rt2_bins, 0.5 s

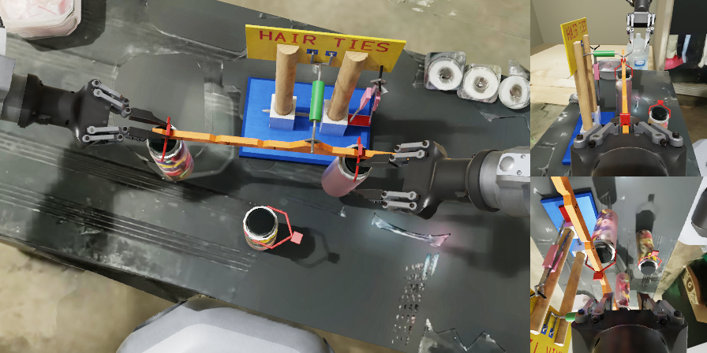R 376 -97 305, 0 69 -73, -100 0 -1, 36. L 383 182 265, 14 -90 -41, -99 -16 1, 15. Camera 165 -23 1134, 21 6 -98, 26 -97 0

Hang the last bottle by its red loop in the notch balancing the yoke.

0 99 138 86 125 127 113 154 128 128 128 128 128 128 255
